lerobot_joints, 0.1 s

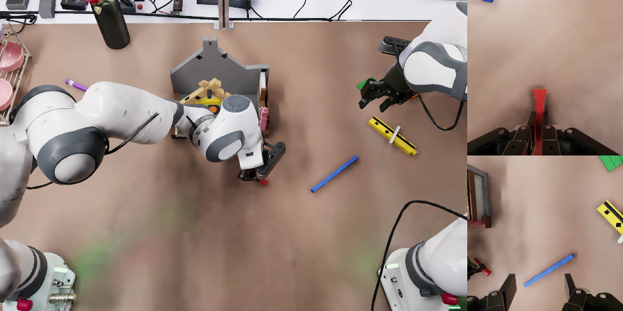R joints 38 -24 -28 -145 4 127 9, 411 -406 259, 0 25 -97, 2 -97 -25, 61. L joints -46 43 -17 -99 -4 147 74, 304 -95 17, -16 -20 -97, -79 61 0, 10. Camera -188 0 1147, 45 -2 -89, -1 -100 1
{"right_j1.pos": 38.2, "right_j2.pos": -23.9, "right_j3.pos": -27.8, "right_j4.pos": -145.5, "right_j5.pos": 3.9, "right_j6.pos": 127.2, "right_j7.pos": 9.0, "right_grip.pos": 69, "left_j1.pos": -46.3, "left_j2.pos": 43.5, "left_j3.pos": -17.1, "left_j4.pos": -99.3, "left_j5.pos": -4.4, "left_j6.pos": 147.4, "left_j7.pos": 73.6, "left_grip.pos": 11}

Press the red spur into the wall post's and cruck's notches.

{"right_j1.pos": 38.2, "right_j2.pos": -23.9, "right_j3.pos": -27.8, "right_j4.pos": -145.5, "right_j5.pos": 3.9, "right_j6.pos": 127.2, "right_j7.pos": 9.0, "right_grip.pos": 69, "left_j1.pos": -46.2, "left_j2.pos": 43.1, "left_j3.pos": -17.2, "left_j4.pos": -99.7, "left_j5.pos": -4.4, "left_j6.pos": 147.4, "left_j7.pos": 73.6, "left_grip.pos": 0}
